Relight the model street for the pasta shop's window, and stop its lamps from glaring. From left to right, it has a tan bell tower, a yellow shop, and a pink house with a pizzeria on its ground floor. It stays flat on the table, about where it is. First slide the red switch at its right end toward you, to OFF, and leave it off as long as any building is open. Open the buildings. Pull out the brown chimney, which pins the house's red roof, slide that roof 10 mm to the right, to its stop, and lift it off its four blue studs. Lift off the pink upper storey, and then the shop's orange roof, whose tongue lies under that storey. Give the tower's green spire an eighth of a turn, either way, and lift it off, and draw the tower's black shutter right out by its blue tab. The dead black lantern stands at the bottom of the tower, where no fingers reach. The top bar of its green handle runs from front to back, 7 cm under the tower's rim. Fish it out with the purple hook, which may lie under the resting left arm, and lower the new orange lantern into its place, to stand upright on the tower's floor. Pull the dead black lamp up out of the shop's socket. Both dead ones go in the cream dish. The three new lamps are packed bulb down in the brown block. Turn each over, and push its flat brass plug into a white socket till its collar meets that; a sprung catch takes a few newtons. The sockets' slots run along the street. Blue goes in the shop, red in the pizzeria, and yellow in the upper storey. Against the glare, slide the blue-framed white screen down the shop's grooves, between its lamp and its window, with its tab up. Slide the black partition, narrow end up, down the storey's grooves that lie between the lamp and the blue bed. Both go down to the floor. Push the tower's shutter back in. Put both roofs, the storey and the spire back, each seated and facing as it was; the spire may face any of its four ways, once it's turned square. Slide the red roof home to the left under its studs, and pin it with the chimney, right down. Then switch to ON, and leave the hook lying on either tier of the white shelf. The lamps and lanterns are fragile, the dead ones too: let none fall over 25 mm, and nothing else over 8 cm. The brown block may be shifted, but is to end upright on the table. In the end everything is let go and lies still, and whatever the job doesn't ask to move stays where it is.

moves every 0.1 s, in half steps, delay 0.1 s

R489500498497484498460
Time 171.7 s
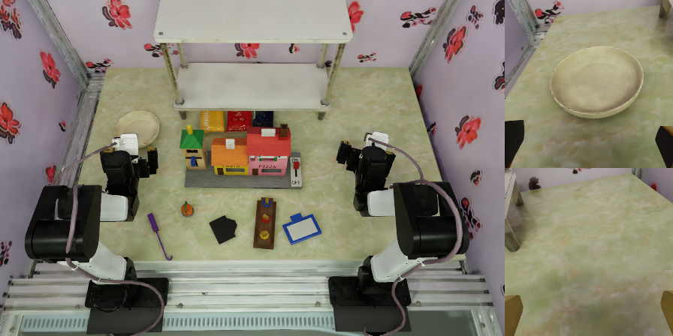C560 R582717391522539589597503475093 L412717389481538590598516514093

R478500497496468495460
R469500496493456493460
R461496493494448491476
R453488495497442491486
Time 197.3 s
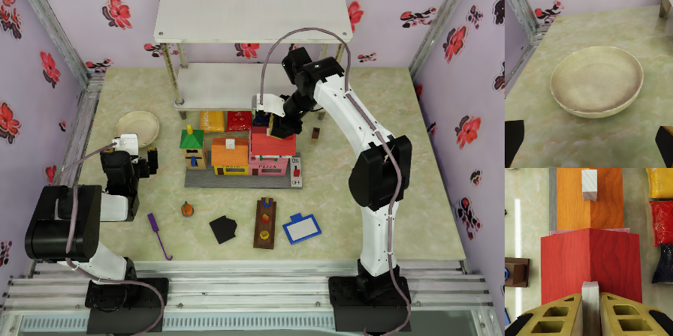C560 R512693387453588501501499600010 L412717389481538590598516514093

R531416490521506512492
R551414482519508511492
R562422477513508506492
R537450481507504504492
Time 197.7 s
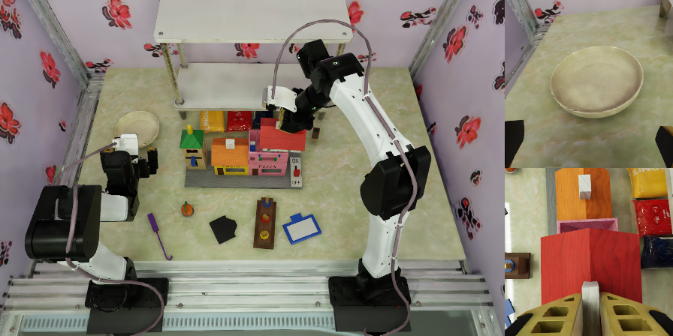C560 R520682385452587510506492599010 L412717389481538590598516514093

R539466485505502503492
R549474492505502503492
R569468494508504503492
R578466507514504505492
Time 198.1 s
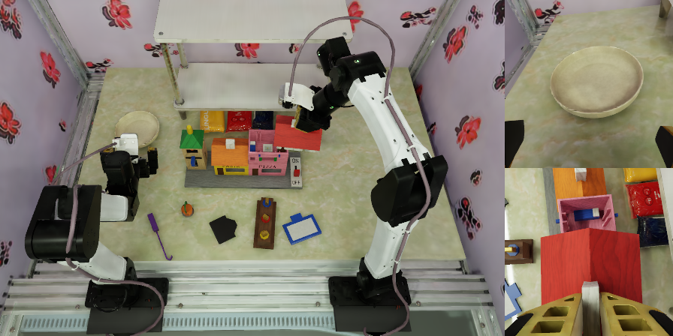C560 R529679384454588513512492599010 L412717389481538590598516514093

R572468515518500505492
R566476523520498506492
R535482519515494506492
R533484522517492507492
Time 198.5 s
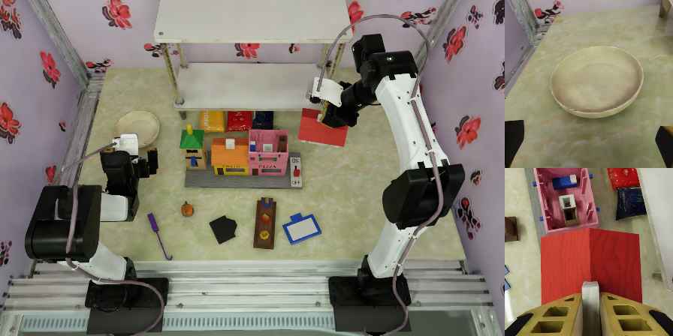C560 R545677386456588520520487597010 L412717389481538590598516514093

R537482530520492509492
R551484539523494509492
R537484535520496509492
R531492540518494510492
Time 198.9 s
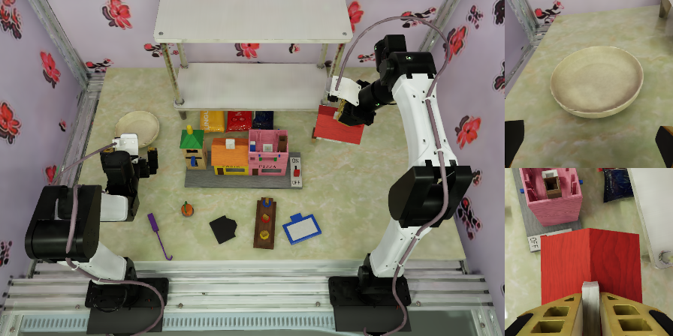C560 R556678389458587524523484596010 L412717389481538590598516514093

R530502549517492511492
R540510559517492511492
R531512557515494510492
R525522563512492508492
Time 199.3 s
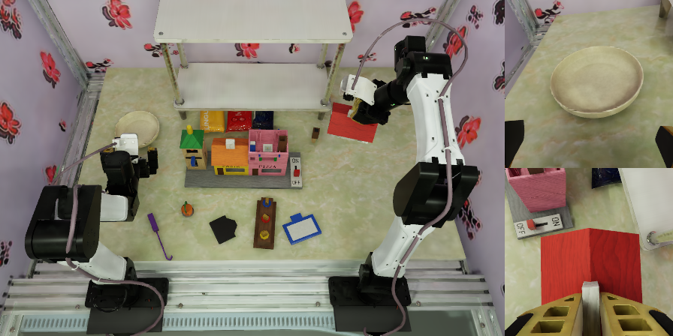C560 R565680391459587527525482595010 L412717389481538590598516514093

R522526568510492510492
R532534575509494511492
R524524565510494510492
R518532563506494509492
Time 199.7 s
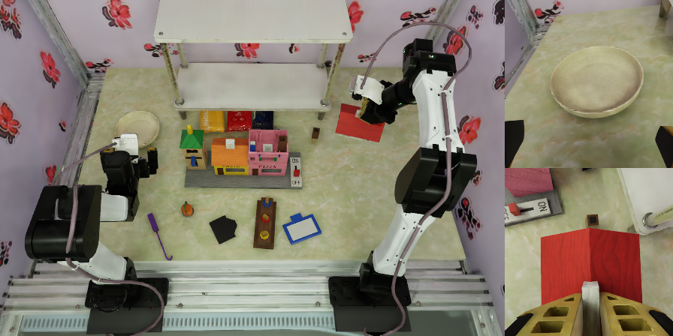C560 R572687396459587525527485595010 L412717389481538590598516514093

R512536564504492508492
R518550570500494510492
R513542555500494510492
R514546551499496509492
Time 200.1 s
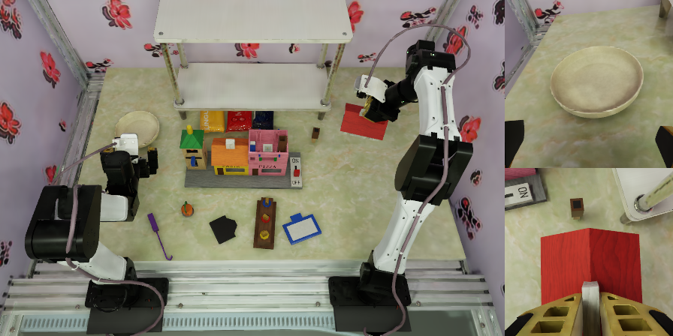C560 R578694403459588523527488595010 L412717389481538590598516514093

R514546551497494508492
R518558558494496508492
R512552542493496507492
R512560532488496507492
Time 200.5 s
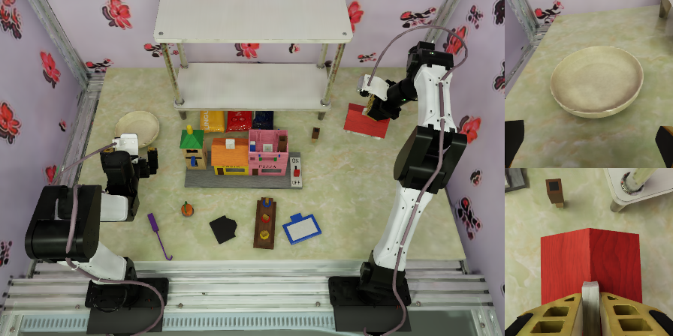C560 R582702410459589521528490596010 L412717389481538590598516514093

R513558531488496507492
R516562540488496507492
R511556527488496507492
R504558512490496508492
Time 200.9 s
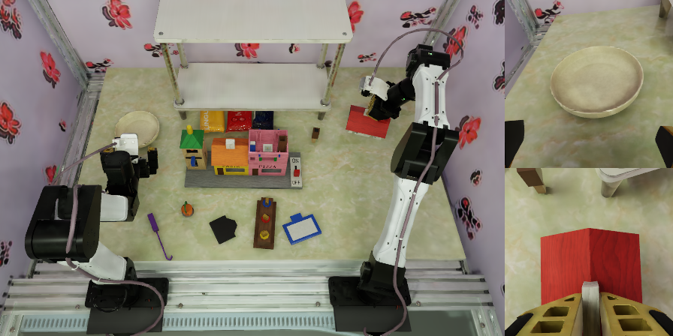C560 R587710416459589518529495596010 L412717389481538590598516514093

R494550501493496507492
R491546503496496507492
R490546510498496506492
R493538517504496505492
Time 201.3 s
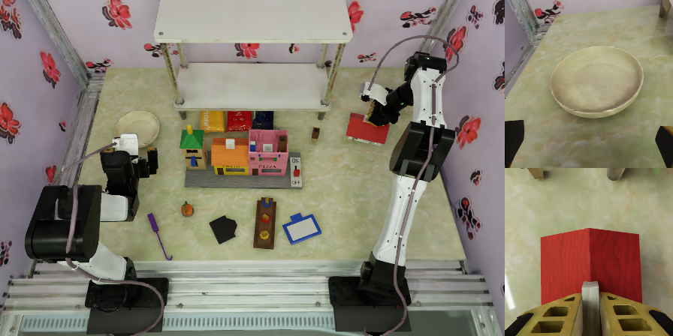C560 R588716415458590512529501596010 L412717389481538590598516514093

R494536520507496504492
R493538517504496505492
R494532520507496504492
R493528522507496504492
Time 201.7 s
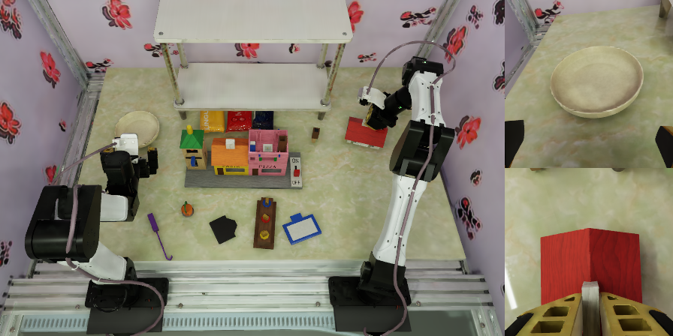C560 R588720415458590511529502596010 L412717389481538590598516514093

R492532519507496504492
R492526516507496504492
R492522516507496504492
R493510517507496504492
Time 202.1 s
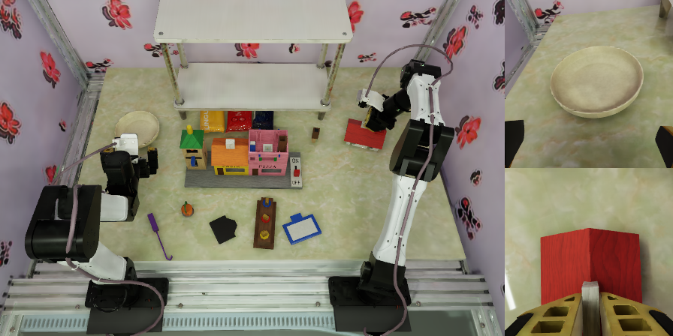C560 R588723415457590511529502596010 L412717389481538590598516514093

R492504519508496503492
R492504519508496503492
R492504519508496503492
R493504517507496504492
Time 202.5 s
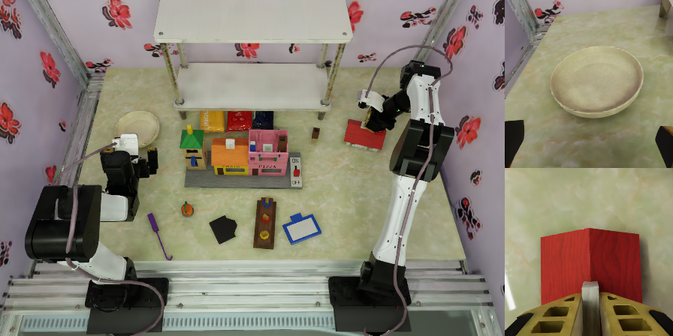C560 R588723415458590511529502596010 L412717389481538590598516514093

R491504513505496503492
R490506510504496505492
R489508505
R493506503
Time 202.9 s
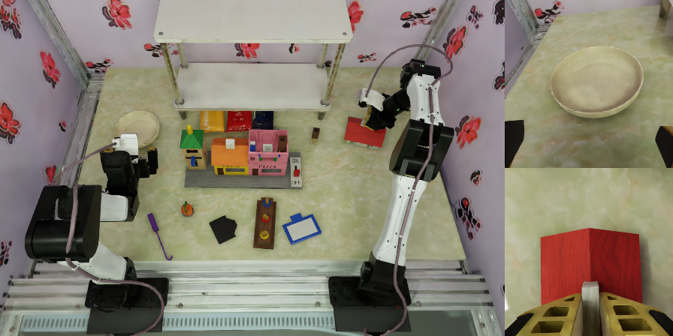C560 R588724417457590513528499596010 L412717389481538590598516514093

R494502501
hold
hold
hold
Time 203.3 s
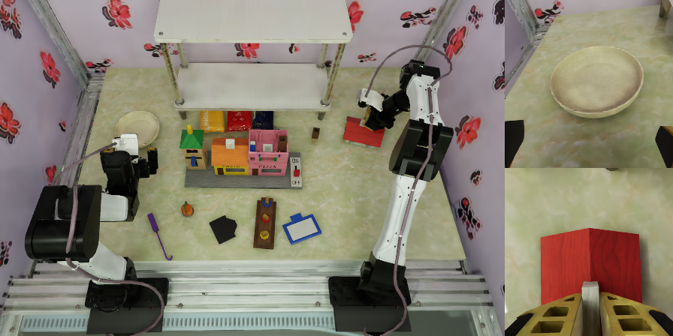C560 R587724417456589513527499596010 L412717389481538590598516514093

hold
R498500499498500499534
R499500497498500499534
R501500498498502499524
hold
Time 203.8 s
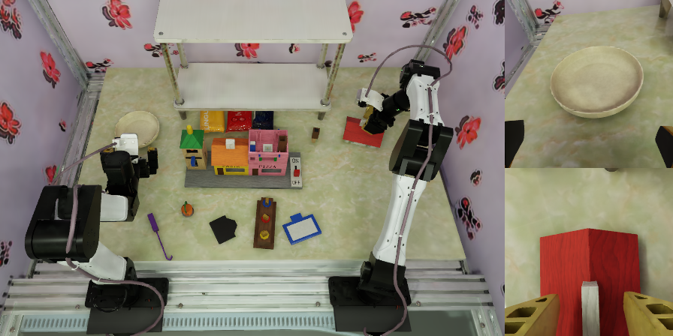C560 R587724417456589514527499596042 L412717389481538590598516514093

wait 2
R505474496507502500500
R511448495516500498500
R493416488524498497500
R478374485534496496500
R447354478537492496500
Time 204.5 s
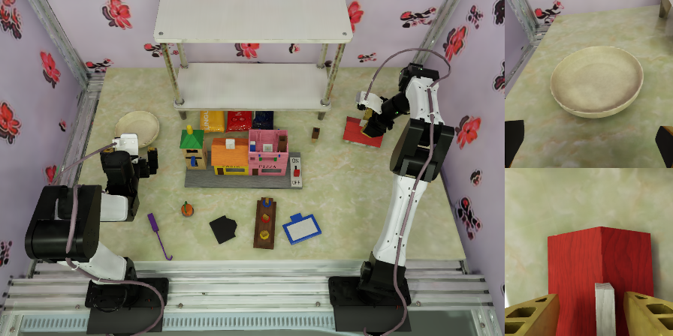C560 R586724414455588513527500596042 L412717389481538590598516514093

R420358472534490496500
R398380462524488500500
R385400456516488501500
R400416459512492501500
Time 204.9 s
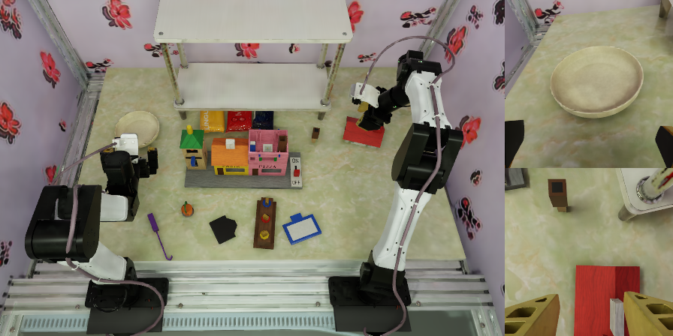C560 R575706409456587521521487597042 L412717389481538590598516514093

R418422461512498501500
R431424463512500501500
R432432461508500498500
R428438461506498499500
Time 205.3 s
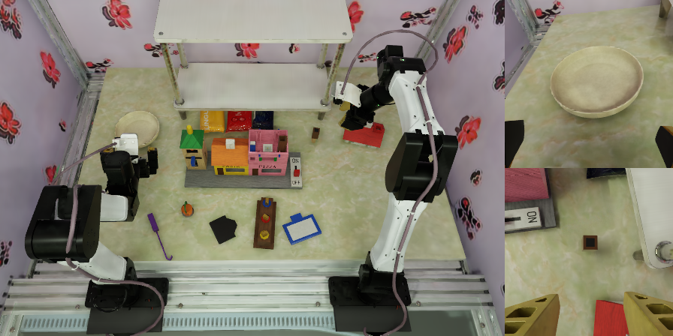C560 R561697403454586520515486598042 L412717389481538590598516514093

R425448457502498497500
R425462454498498496500
R427470451495498494500
R428474449491498492500
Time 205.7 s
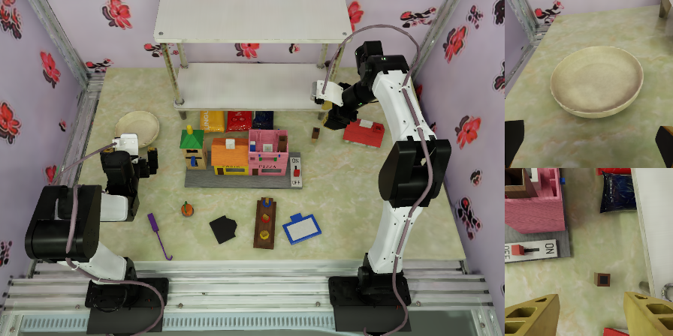C560 R548693400452586518510485598042 L412717389481538590598516514093

R431482448490498490500
R432486451488500489500
R433488457488500489500
R434496462488500489500
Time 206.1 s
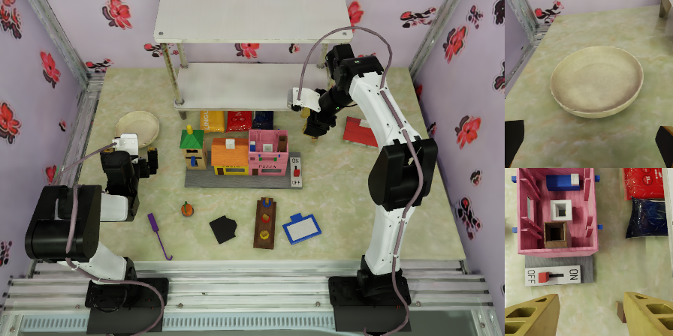C560 R532693393453588508503492600042 L412717389481538590598516514093

R439508468488500489500
R449524475486502488500
R476522486490504490500
R492524494496506492500
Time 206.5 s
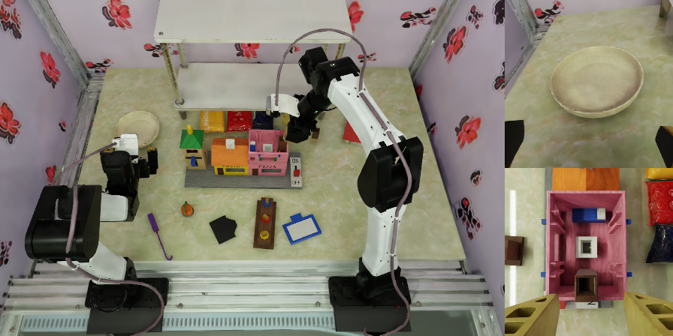C560 R522694388455589502499497600042 L412717389481538590598516514093

R502524501500506493500
R501530503502506494500
R502528504502506494500
R500524507505504496500
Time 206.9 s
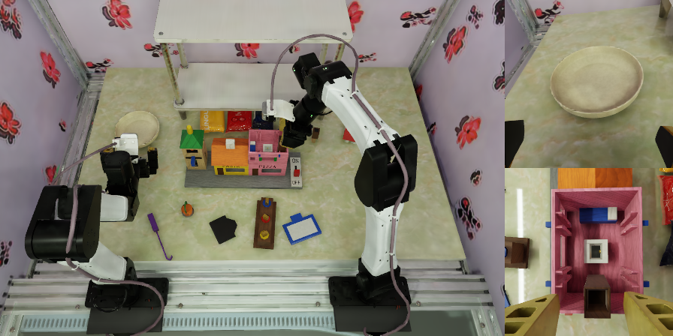C560 R520698386456590498499502600042 L412717389481538590598516514093

R499520509505504496500
R498522506505504496500
R498522506505504496500
R498522506505502496500
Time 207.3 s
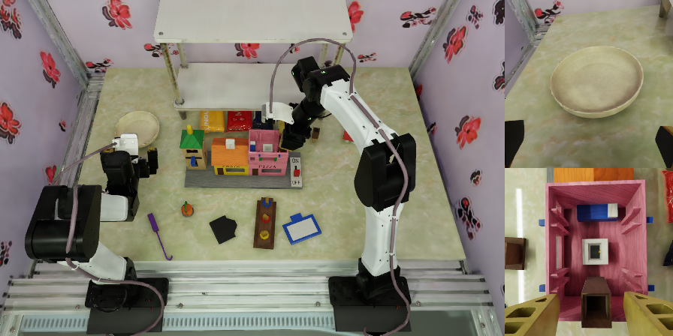C560 R519701386457590498500502600042 L412717389481538590598516514093

R500520507505502496500
R500514507507502497500
R501512506505504496500
R502510504505502496500
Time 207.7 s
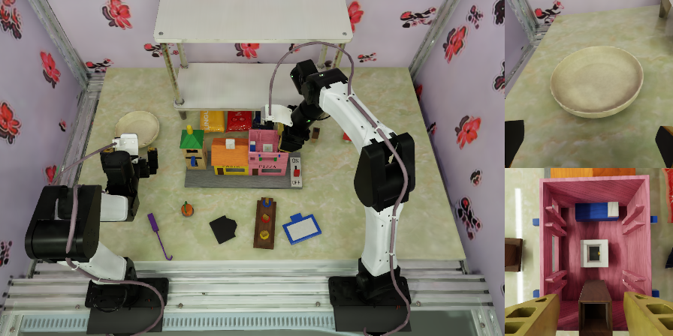C560 R519704386457590498500502600042 L412717389481538590598516514093

R502504504505502496500
R502504504505502496500
R503504502503502495500
R503502502503502495500
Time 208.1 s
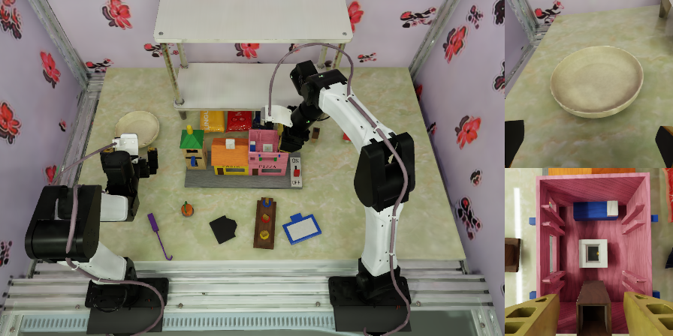C560 R519704387457590499500502600042 L412717389481538590598516514093

hold
hold
R502496501
R500494500
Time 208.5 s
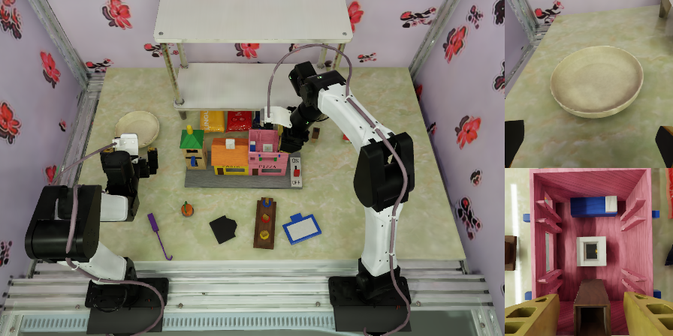C560 R519705387459591500501501600042 L412717389481538590598516514093

R498494499
R498494499
R498494499
R500494500
R500494500
R500494500
R500494500
R500494500
R500494500
R500494500
R500494500
R500494500
R500494500
R500496500
hold
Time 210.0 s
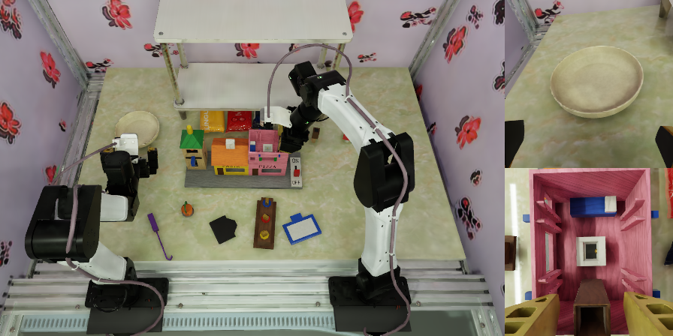C560 R519705387459591500501500600042 L412717389481538590598516514093

hold
hold
hold
R500500500500500500460
R500500500500500500460
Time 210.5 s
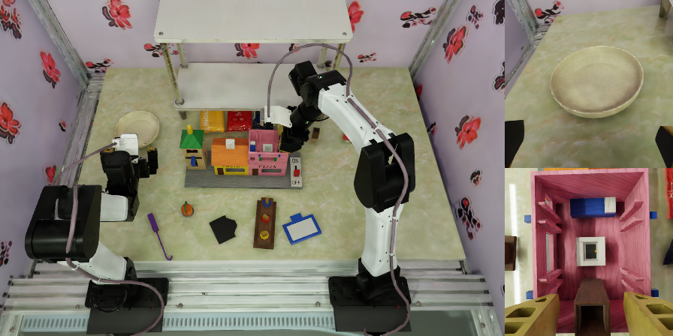C560 R519705387459591500501500600031 L412717389481538590598516514093

R500502500500500500481
R500502500500500500482
R501500498500500500482
R501500498
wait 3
R508488498
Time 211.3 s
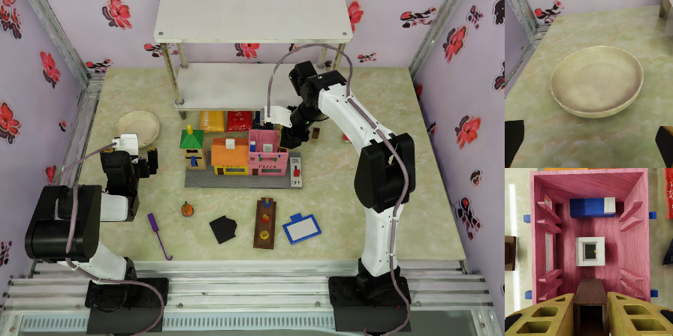C560 R519705387459591501501500600020 L412717389481538590598516514093

R516474498497502501490
R538456497500502500490
R559438494502504501490
R586436491504506501490
R601440486507510500490
R594454482509508501490
